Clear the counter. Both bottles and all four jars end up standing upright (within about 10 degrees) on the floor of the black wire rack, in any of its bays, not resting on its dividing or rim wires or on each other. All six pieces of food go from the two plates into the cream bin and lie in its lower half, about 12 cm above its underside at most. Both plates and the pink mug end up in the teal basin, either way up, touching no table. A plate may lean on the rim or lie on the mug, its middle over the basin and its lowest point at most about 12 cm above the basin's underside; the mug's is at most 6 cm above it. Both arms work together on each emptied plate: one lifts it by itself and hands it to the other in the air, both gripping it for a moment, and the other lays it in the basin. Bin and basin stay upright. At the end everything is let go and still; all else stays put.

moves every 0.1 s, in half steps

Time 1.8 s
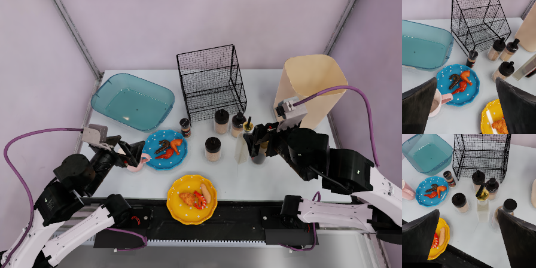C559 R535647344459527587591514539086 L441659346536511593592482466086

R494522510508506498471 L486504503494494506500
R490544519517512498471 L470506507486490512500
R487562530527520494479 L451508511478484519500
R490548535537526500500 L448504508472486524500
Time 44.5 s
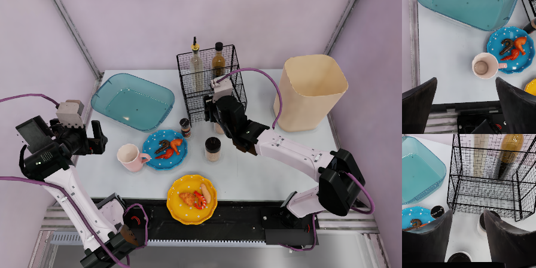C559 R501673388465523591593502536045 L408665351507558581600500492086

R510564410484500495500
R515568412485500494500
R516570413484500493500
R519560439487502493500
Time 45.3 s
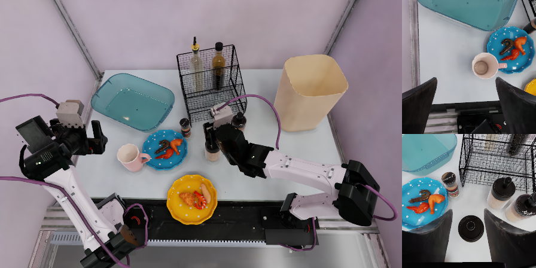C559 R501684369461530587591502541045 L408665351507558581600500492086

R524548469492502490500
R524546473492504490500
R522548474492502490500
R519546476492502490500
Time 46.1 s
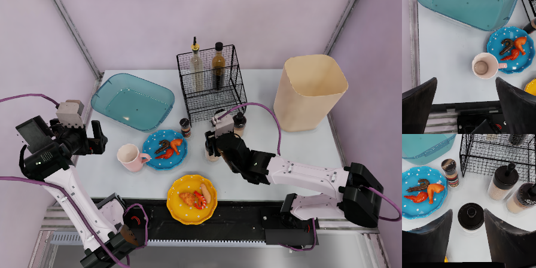C559 R503689364460532586591501542045 L408665351507558581600500492086

R519538485495504491500
R518534488495504491500
R518530490495504491500
R515526490494504494500
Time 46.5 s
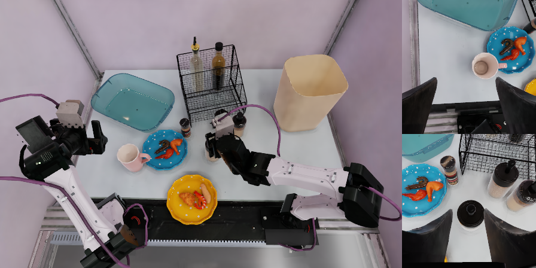C559 R504690363461533586591501541045 L408665351507558581600500492086

R515526490494504494500
R513524491494502494500
R512518493497502495500
R508510498
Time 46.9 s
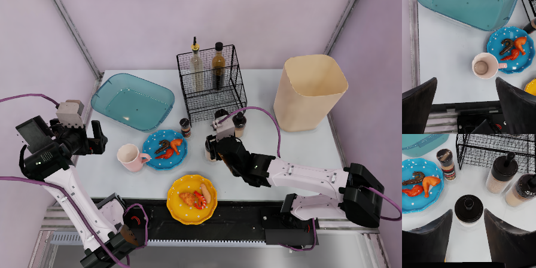C559 R505692362462535586591499540045 L408665351507558581600500492086

R504504500
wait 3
R493514513
R486528524
R486528524
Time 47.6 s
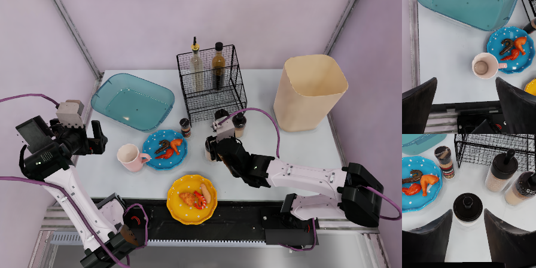C559 R505695362464536586592498540045 L408665351507558581600500492086

R481532529
R481524531
R477520533502496504500
R479518528502494504500
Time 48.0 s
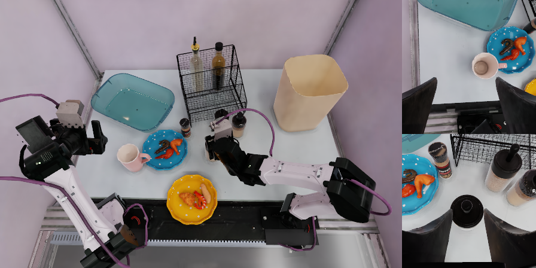C559 R504700366465537586592498538045 L408665351507558581600500492086

R480514522502494504500
R481510520504494503500
R482510521504494503500
R484514520
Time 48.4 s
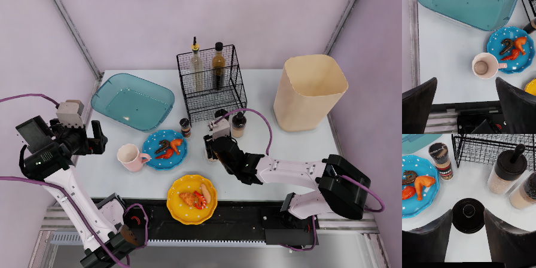C559 R503702367464537586592499539045 L408665351507558581600500492086

R487514521
R486512519
R486508517
R489504513
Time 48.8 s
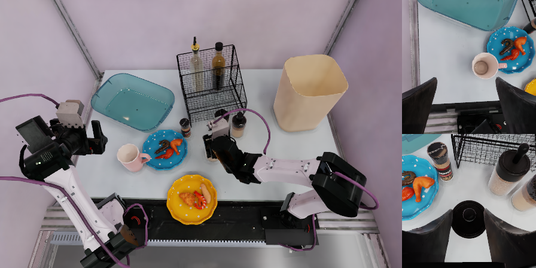C559 R502704369464537586592500539045 L408665351507558581600500492086

R492502511
R492502511
R494504510
R494504510
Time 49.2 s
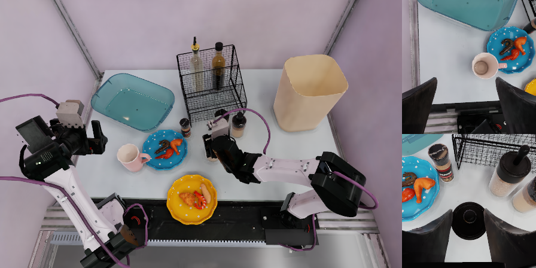C559 R502704369463536586592500539045 L408665351507558581600500492086

R495504507
R496502505
R496500502500498500460
R498498501500500500460
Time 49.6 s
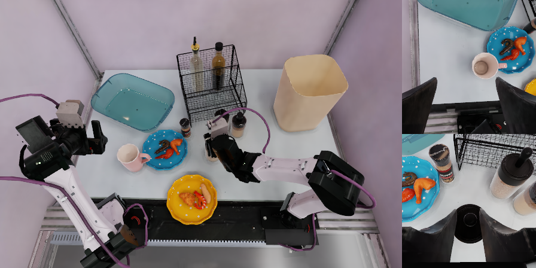C559 R501704370462536585591499541024 L408665351507558581600500492086

R500500500500500500468
R500500500500502500486
R500500500500502500486
R500500500500502500486
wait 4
R501470506
R502440512
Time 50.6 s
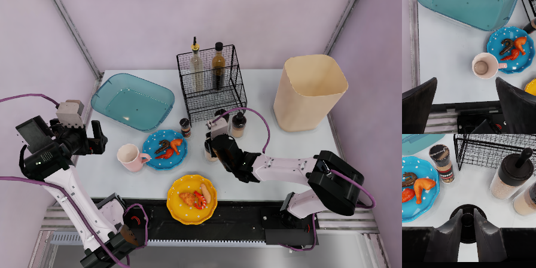C559 R501704370462537585591499541015 L408665351507558581600500492086

R497400524
R493362538
R481332556505500509490
R482360542508498510490
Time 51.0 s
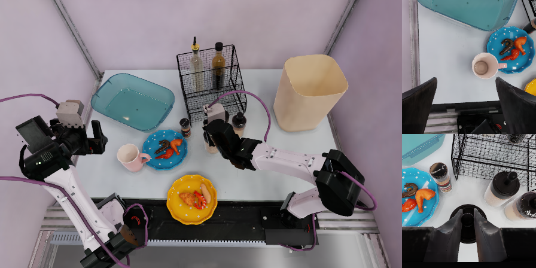C559 R500690377465539586592498538015 L408665351507558581600500492086

R477372545507496508490
R475394550501494502490
R470386567
R474378576503496505490
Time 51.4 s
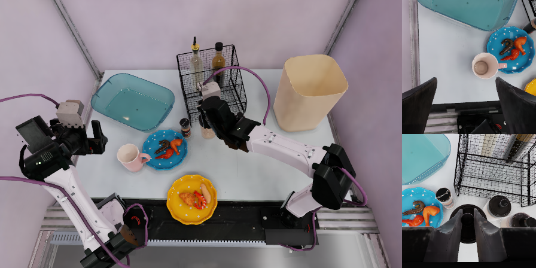C559 R495676386466540585593498538015 L408665351507558581600500492086

R481382572507496508490
R492404568506494506490
R497424568505494504490
R498440547505494504490
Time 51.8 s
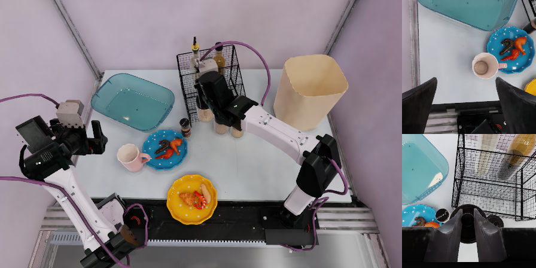C559 R494668398467540586593499536015 L408665351507558581600500492086

R498444542506494503490
R498442538508492507490
R496434543511494508490
R499434539512494509490
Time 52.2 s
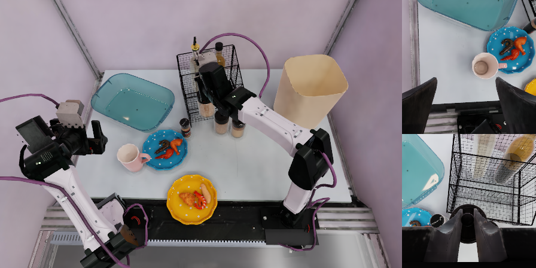C559 R495668404468543585593497537015 L408665351507558581600500492086

R500434532512494509490
R496436525513494511490
R496436525513494511490
R496436525513496511490
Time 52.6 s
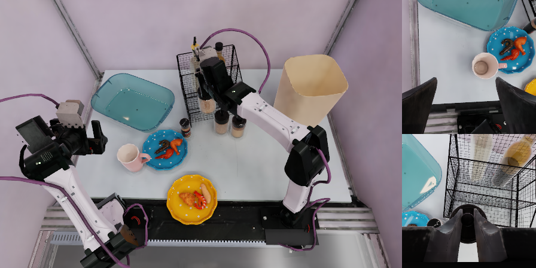C559 R495668408468543584593497537015 L408665351507558581600500492086

R497436524513496511490
R497434524515496510490
R499436523515496510490
R497434520515494510490
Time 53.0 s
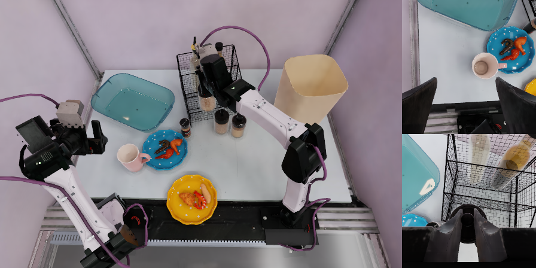C559 R495668411468544584593497537015 L408665351507558581600500492086

R496434514515494510490
R496434509515494510490
R496434505514496513490
R496432505514496513490
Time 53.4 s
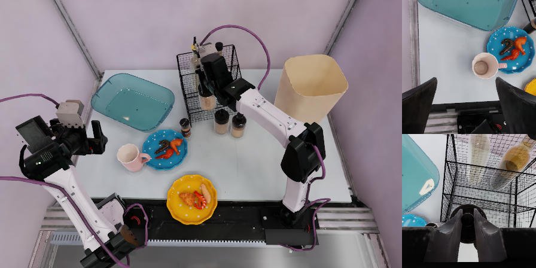C559 R495668411468544584593497537015 L408665351507558581600500492086

R496434505514496513490
R497438506513496511490
R499450503512498509490
R500464500510498506490
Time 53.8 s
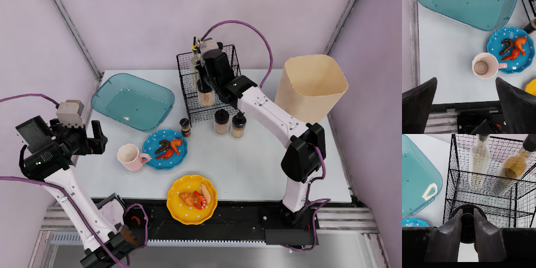C559 R495663412465540585592499538015 L408665351507558581600500492086

R499472498507500505490
R501476497507500505490
R501478497505500504490
R503480496
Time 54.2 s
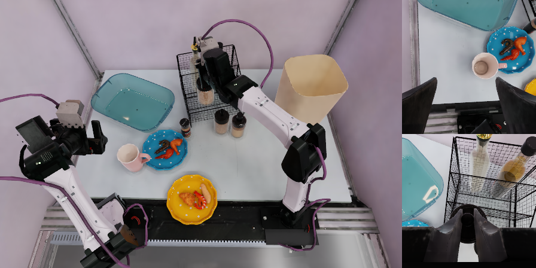C559 R495661413464538585592499539015 L408665351507558581600500492086

R503488496
R501496497
hold
R498506501
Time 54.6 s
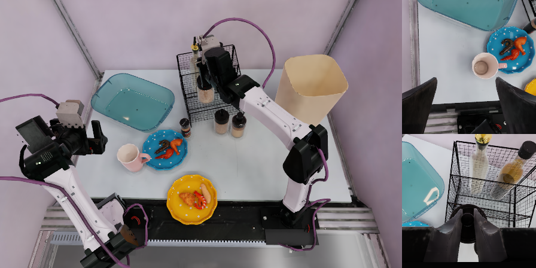C559 R495659412464536586592500539015 L408665351507558581600500492086

R498506501
R498506501
R498506501
R498506501
R498506501
R498506501
R498506501
R493510524
R489516550
R486524574
R487546587495500496490
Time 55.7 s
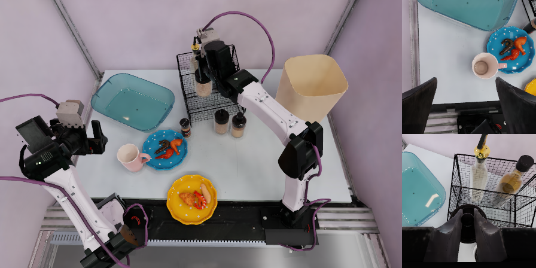C559 R493656419463533587592501538015 L408665351507558581600500492086

R486558590493500492490
R481556586493498492490
R479546578494498494490
R481540570494498494490
